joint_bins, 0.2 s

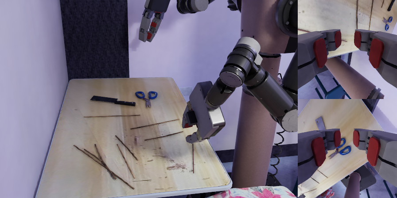R joints -23 117 -86 104 -43 -147 -157, 430 -420 260, 32 -2 -95, -67 -72 -21, 35. L joints -106 -91 95 -119 -47 116 -44, 351 183 73, 5 -66 -75, 10 -74 67, 36. Camera 632 1169 659, -13 -90 -41, -99 14 0

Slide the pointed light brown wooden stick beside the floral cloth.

128 128 128 128 128 128 128 85 134 131 118 119 124 132 134 85
